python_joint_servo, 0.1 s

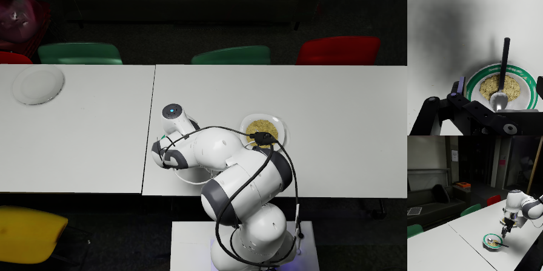R joints 8 5 23 -139 -3 144 29, 419 249 147, -1 0 -100, -7 100 0, 88. Camera -121 142 1363, 46 1 -89, 0 -100 -1
arm.servo_j([0.134, 0.094, 0.400, -2.426, -0.058, 2.508, 0.510])
arm.gripper.move(0.088)

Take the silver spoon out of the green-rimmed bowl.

arm.servo_j([0.156, 0.181, 0.394, -2.349, -0.124, 2.513, 0.577])
